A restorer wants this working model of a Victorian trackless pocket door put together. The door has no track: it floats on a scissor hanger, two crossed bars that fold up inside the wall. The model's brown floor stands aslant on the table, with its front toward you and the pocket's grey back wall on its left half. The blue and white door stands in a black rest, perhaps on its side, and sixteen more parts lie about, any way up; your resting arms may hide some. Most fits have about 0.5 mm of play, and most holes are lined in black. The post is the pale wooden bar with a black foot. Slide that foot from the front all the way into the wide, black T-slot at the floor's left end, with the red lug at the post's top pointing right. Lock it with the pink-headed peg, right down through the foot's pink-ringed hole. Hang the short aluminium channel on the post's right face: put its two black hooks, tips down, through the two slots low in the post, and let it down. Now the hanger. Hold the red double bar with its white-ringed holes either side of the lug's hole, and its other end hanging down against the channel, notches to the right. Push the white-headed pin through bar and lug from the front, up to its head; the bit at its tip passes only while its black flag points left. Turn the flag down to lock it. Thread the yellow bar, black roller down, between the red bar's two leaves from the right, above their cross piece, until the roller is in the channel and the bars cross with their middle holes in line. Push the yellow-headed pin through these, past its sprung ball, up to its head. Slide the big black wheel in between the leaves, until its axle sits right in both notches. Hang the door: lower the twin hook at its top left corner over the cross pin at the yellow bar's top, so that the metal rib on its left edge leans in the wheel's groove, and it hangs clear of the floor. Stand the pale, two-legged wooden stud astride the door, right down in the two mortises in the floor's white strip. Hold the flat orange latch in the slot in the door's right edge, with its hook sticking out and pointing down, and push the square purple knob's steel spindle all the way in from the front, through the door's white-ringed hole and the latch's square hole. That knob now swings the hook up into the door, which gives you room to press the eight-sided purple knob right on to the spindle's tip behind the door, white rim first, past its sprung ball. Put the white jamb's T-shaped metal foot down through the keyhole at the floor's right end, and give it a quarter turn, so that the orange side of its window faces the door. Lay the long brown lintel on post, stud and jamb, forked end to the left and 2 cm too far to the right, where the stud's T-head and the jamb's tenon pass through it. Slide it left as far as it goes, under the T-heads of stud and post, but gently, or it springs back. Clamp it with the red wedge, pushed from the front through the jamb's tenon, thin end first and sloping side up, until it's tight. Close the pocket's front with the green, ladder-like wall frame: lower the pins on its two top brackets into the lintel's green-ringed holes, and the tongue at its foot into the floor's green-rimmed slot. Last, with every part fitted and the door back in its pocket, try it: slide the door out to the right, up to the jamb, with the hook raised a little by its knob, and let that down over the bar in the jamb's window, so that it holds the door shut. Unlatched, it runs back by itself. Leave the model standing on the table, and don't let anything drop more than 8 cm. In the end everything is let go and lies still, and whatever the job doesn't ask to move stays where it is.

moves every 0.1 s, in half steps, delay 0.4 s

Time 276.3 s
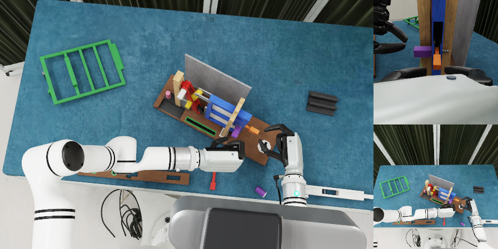C578 R554742295416526549550498587024e607695197 L531740291539558572589497454020e438666271

R532512468504478469506 L516466478471484479500
R528512466506476469505 L516468478469484479500
R522514465506476467506 L514470480471484479500
R520514465504476467506 L514472482471484477500
R514514466504476469507 L512476484469484479500
R514514466506476469505 L511478487469484479500
R510512465507476471506 L509480489469484479500
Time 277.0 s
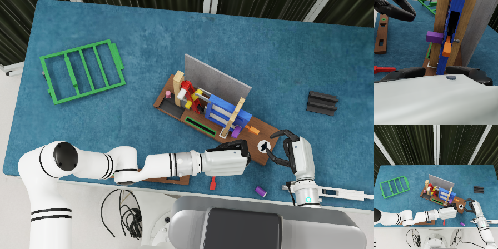C578 R559743288417543535531484594028e611686195 L535733286540567563591474469020e434669270

R510512465508476469505 L507484489468484482500
R508512465508476469506 L503488494468486482500
R506512465509476471505 L500492496468486482500
R506512465509476471507 L496496498468488484500
R506514465508478469506 L496498498466488486500
